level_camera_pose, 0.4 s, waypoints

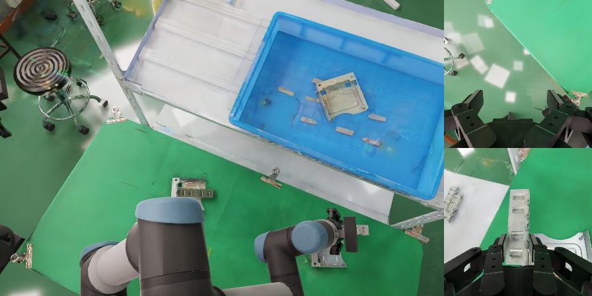R 364 1050 194, 56 80 21, 2 25 -97, 29. L -596 811 444, 0 100 -1, 39 -1 -92, 85. Camera 1135, 0 91 41, 100 0 0
R591762298556580521502525403029 L351703361500600499539499408085

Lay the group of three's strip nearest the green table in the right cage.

R581763286549585516503517402000
